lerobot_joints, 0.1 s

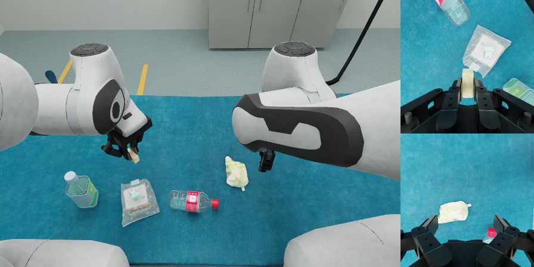R joints 7 -36 8 -168 6 132 66, 300 -174 192, 0 0 -100, -98 20 0, 85. L joints -4 -24 -5 -162 -4 136 84, 343 194 178, -2 -1 -100, -71 70 1, 16. Camera -86 9 772, 63 -2 -77, -5 -100 -1
{"right_j1.pos": 7.1, "right_j2.pos": -36.3, "right_j3.pos": 7.9, "right_j4.pos": -168.0, "right_j5.pos": 6.2, "right_j6.pos": 131.6, "right_j7.pos": 65.9, "right_grip.pos": 100, "left_j1.pos": -4.3, "left_j2.pos": -24.5, "left_j3.pos": -4.7, "left_j4.pos": -161.9, "left_j5.pos": -4.1, "left_j6.pos": 136.3, "left_j7.pos": 84.0, "left_grip.pos": 19}

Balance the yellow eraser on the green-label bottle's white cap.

{"right_j1.pos": 7.1, "right_j2.pos": -36.3, "right_j3.pos": 7.9, "right_j4.pos": -168.0, "right_j5.pos": 6.2, "right_j6.pos": 131.6, "right_j7.pos": 65.9, "right_grip.pos": 100, "left_j1.pos": 0.1, "left_j2.pos": -33.6, "left_j3.pos": 3.3, "left_j4.pos": -164.0, "left_j5.pos": 2.1, "left_j6.pos": 130.3, "left_j7.pos": 100.6, "left_grip.pos": 0}
